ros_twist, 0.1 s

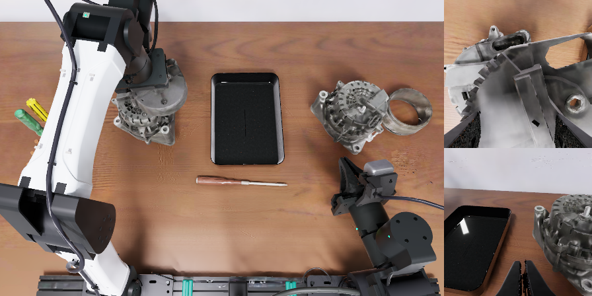R 247 -201 196, 95 20 -22, 21 -98 0, 0. L 411 195 231, 27 6 -96, 14 -99 -2, 54. Camera 64 32 797, 34 1 -94, 1 -100 -1

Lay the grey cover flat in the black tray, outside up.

right_twist: {linear: {x: 0.000, y: 0.000, z: 0.000}, angular: {x: 0.00, y: 0.00, z: 0.00}}
right_gripper: {position: 0.000}
left_twist: {linear: {x: -0.018, y: -0.228, z: -0.021}, angular: {x: -0.01, y: -0.01, z: -0.07}}
left_gripper: {position: 0.012}
